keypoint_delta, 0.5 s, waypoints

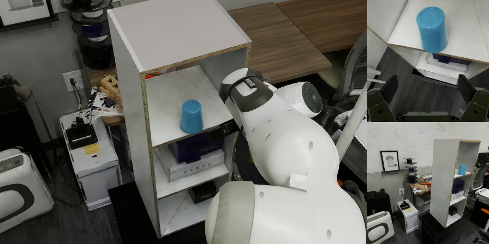R 98 855 723, -50 77 40, 76 17 63, 88. Camera 942, 0 75 66, 100 0 0

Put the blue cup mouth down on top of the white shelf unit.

R491523510503493539504457543
